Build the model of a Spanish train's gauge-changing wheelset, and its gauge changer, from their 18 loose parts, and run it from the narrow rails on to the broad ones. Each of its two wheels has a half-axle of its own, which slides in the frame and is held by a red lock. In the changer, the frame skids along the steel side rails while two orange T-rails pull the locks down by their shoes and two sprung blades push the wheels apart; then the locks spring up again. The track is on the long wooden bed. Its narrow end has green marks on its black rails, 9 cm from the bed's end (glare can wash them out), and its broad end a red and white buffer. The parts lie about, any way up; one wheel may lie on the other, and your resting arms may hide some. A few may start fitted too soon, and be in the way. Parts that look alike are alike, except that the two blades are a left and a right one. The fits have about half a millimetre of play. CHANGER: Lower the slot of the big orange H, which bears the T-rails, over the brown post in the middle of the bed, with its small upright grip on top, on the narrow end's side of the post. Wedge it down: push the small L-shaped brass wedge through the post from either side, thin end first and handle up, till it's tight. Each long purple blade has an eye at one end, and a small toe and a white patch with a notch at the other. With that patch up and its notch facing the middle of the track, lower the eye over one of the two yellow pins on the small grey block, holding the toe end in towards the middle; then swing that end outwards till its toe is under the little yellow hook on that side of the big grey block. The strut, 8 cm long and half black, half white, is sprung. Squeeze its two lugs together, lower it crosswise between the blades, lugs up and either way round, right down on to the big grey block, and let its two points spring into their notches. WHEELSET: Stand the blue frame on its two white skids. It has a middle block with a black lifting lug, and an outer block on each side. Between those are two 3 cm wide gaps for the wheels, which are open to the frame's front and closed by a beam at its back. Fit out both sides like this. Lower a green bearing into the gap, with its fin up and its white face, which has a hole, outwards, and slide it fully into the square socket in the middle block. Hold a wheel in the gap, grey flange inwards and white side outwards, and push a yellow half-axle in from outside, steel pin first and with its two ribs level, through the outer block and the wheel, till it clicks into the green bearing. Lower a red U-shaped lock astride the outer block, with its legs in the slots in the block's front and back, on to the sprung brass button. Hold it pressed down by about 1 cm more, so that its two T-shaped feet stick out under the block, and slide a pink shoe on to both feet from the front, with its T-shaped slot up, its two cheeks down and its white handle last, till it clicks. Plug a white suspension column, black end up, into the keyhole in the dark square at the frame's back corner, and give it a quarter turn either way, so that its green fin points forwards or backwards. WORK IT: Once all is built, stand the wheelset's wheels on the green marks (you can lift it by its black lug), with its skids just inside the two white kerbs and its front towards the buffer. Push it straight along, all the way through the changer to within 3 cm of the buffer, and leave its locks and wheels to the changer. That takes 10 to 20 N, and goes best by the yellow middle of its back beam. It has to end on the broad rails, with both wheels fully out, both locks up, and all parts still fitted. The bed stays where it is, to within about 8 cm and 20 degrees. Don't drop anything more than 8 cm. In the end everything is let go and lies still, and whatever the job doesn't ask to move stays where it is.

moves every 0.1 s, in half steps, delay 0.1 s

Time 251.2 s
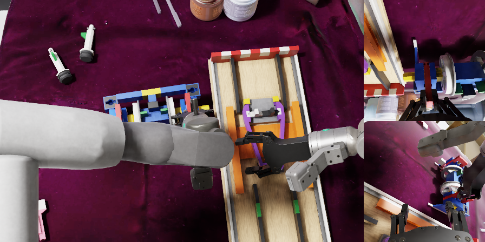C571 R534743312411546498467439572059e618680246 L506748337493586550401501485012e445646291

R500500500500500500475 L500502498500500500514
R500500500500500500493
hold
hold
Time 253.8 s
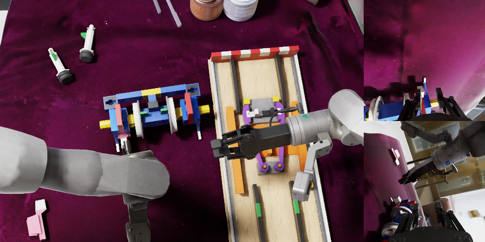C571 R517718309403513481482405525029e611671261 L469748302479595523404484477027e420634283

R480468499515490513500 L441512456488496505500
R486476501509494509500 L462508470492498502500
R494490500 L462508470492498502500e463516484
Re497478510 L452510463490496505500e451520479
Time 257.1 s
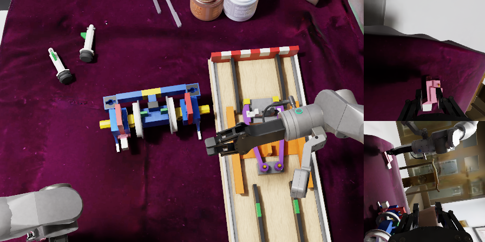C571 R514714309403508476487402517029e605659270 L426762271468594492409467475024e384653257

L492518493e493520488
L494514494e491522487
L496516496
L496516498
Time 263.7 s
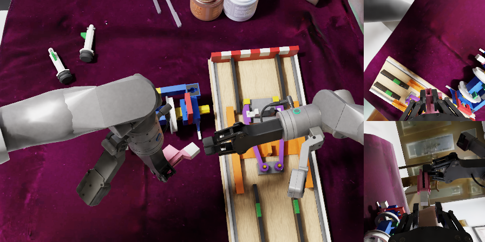C571 R511714309403508477488402517029e604659270 L490715294512598484433520571012e410631277

R478510493
R482504495
R484504493
R486504493
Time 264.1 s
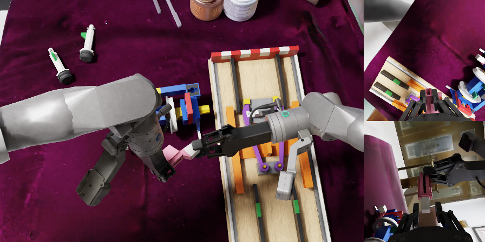C571 R507715308403507477489402517029e602660272 L490715294512598484433520571012e410631277

R486504495
R486502495
R486502495
R490502497e489494509
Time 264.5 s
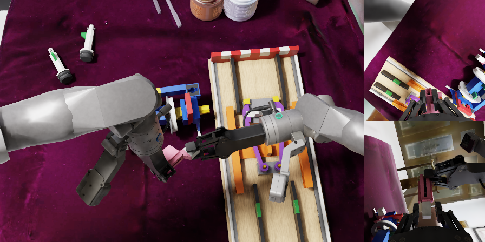C571 R504715307403507476489402517029e601660272 L490715294512598484433520571012e410631277

R496502498e490494507
hold
hold
hold
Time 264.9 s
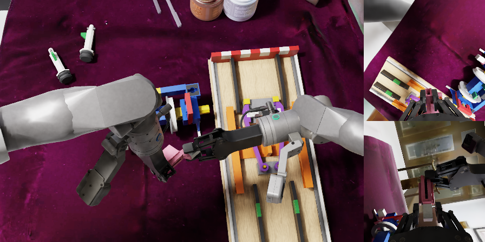C571 R503716307403507476488402517029e600659273 L490715294512598484433520571012e410631277

hold
R500500500500500500472
R500500500500500500472
R500500500500500500484
R500500500500500500487
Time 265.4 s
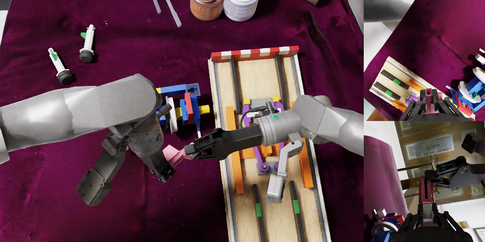C571 R503716307403507476488402517014e600659273 L490715294512598484433520571012e410631277

R500500500500500500487
R500500500500500500487
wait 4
L500500500500500500514
L500500500500500500511
L500500500500500500509
hold
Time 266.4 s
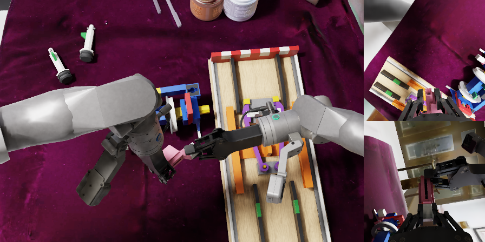C571 R503716307403507476488402518014e600659273 L490715294512598484433520571021e410631277

hold
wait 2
L498488502
L496474504
L495452516504502498500
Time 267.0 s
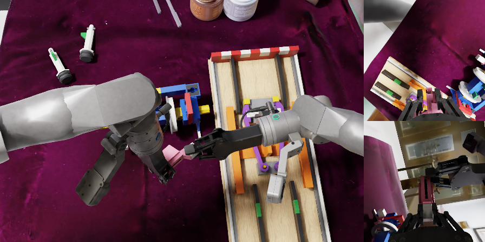C571 R503716307403507476488402518014e600659273 L490714294512598483433520571021e411629276

L494436524506506498500
R502506502494506502490 L507454546508510498500
R502512504486514505490 L504470570512516499500e578400471
R504522502482518505490 L507478588514518499500e568446492
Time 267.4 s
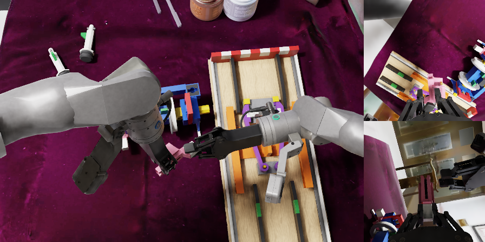C571 R503715307402505479491403520014e601659273 L492706298514598485437521575021e416617272

R504518498488512503490 L508486568508512500500e548472501
R504518498488512503490 L514494559508510498500
R502516502486516503490 L518500565510514495500
R504522500482516503490 L526502566508516494500e524526529
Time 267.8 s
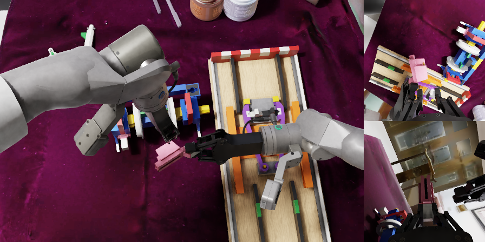C571 R503718308401500490497405530014e603662271 L493704313514599491446515583021e425612273

R502514498488510503490e515522483 L521502543504510496500e529506514
R502518498488512503490e517524481 L517516543506510496500
R502514504484518505490 L515532555508514496500
R504520500482518505490 L520540559508516494500
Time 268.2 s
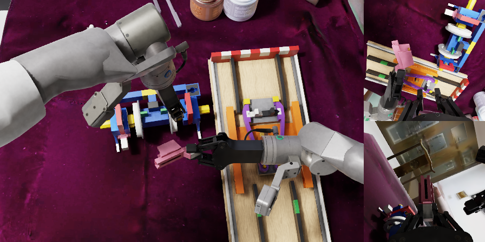C571 R504721309400497501503408539014e605665268 L497705324517598495455512588021e429616277

R504514498490510503490 L512526535504510498500e531506512
R504516498490510503490 L507538524504510498500e523510511
R502516504486516505490e513520481 L508554530510514495500
R502522498482518505490e515524477 L506570530508516496500
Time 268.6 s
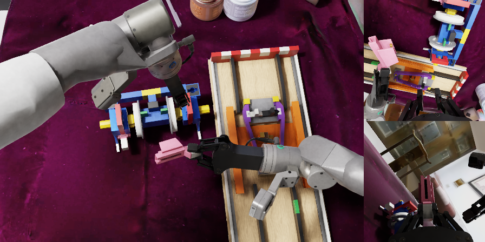C571 R504724310401495511510412547014e607667266 L500712332520598498464509593021e434619281

R502514498488512503490 L505548518504510498500
R502512498488510503490 L505550514504510498500
R502514504486516505490 L507560520508514496500e491552521
R502522500482518505490 L505574520508516496500e489562523
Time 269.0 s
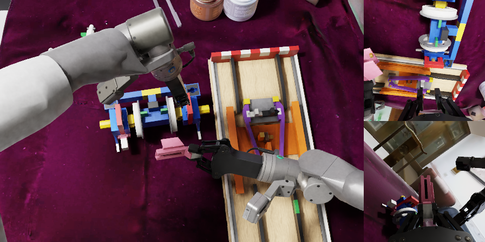C571 R504726310403493522518417553014e609670263 L501723337522598501473505596021e435626284

R502516496488512503490 L511550509504510494500
R504516498486514503490 L509550509504508496500
R504520504480522507490 L511560515508512496500
R502520498482516505490e507522482 L508556507504510498500
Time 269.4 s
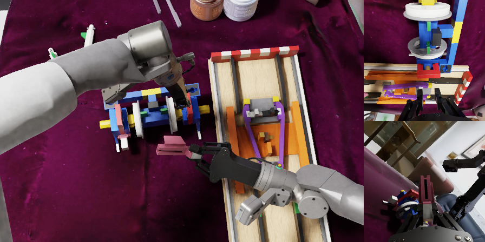C571 R505729311406493533526423558014e610672262 L503733340525597503480502598021e434634287

R502524498480518505490e507522482 L502528502e496532506
R506524506476526507490 L500506502e490520503
R504528498475528510490 L504500498
R504528500475528510490
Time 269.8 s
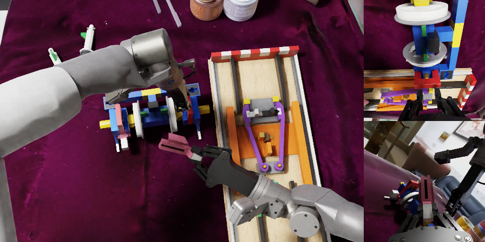C571 R506735312414496551541435564014e611677259 L503740341526597504485500599021e434640289

R502528500475528510490
R500526500475526510490
R500526500475526510490
R500526502474528508490
